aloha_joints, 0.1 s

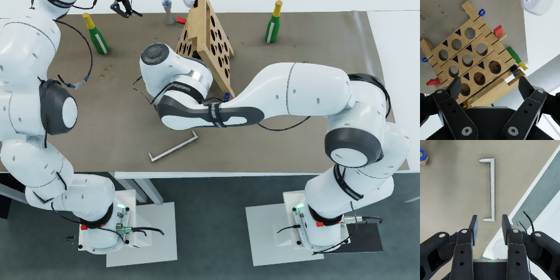R joints 10 8 57 -106 -5 111 132, 240 127 215, -1 2 -100, -88 -47 0, 36. L joints -8 5 -1 -95 -44 106 -49, 619 206 357, 10 -67 -73, 79 -39 47, 87. Camera -228 -16 1160, 39 1 -92, -1 -100 -2
[-0.143, 0.083, -0.015, -1.661, -0.769, 1.857, -0.863, 1.00, 0.176, 0.136, 0.991, -1.853, -0.094, 1.944, 2.302, 0.41]

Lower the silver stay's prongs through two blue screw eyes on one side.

[-0.076, 0.090, 0.019, -1.726, -0.876, 1.847, -0.419, 1.00, 0.208, 0.195, 0.977, -1.948, -0.169, 2.073, 2.349, 0.41]
